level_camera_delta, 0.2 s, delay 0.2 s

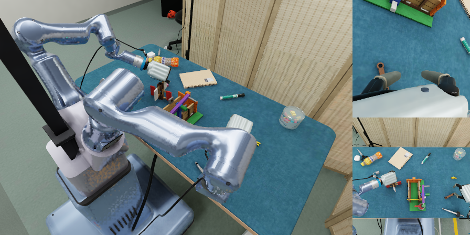R 201 616 506, -16 82 55, 47 -42 77, 34, tips -6 68 134, -4 125 141, -12 86 85, -30 85 81, -49 91 78. L -67 688 913, 23 87 43, 89 -1 -45, 6, tips -8 79 131, -6 112 138, 5 86 86, 23 87 81, 41 93 79. Camera 780, 0 73 68, 100 0 0

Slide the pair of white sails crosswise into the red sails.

R500500500500500500506t500500500i500499500m500500500 L500507499500500500494t500499500r500500500
